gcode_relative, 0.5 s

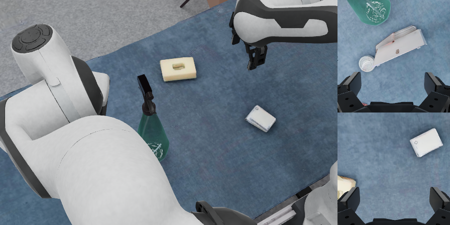R 421 -214 238, 1 0 -100, -99 14 -1, 85. L 407 235 256, -2 -10 -99, -85 53 -4, 78. Camera -75 298 1075, 45 -26 -86, -50 -87 0

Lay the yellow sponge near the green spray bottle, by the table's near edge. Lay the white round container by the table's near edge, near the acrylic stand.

T1 G91 G1 X109.5 Y47.0 Z-61.9 A-0.7 B-0.8 C-8.3 S85.0
T2 G91 G1 X71.8 Y-8.3 Z-108.2 A-4.8 B4.6 C-27.3 S78.0
